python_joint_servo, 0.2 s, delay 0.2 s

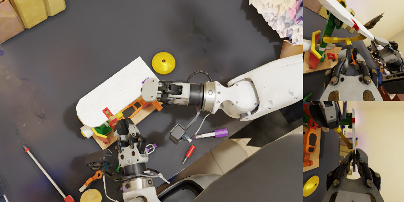R joints 4 -36 -47 -111 -119 43 20, 421 -76 206, 62 78 1, -2 1 100, 9. L joints 42 -59 13 -105 -14 25 66, 390 0 152, 92 -39 0, -30 -70 64, 0. Camera 208 46 1001, 22 -15 -96, -56 -83 0
right.servo_j([0.078, -0.621, -0.824, -1.942, -2.068, 0.758, 0.341])
right.gripper.move(0.009)
left.servo_j([0.731, -1.027, 0.223, -1.838, -0.247, 0.442, 1.148])
left.gripper.move(0.000)

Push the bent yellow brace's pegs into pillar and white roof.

right.gripper.move(0.006)
left.servo_j([0.722, -1.030, 0.218, -1.828, -0.250, 0.431, 1.139])
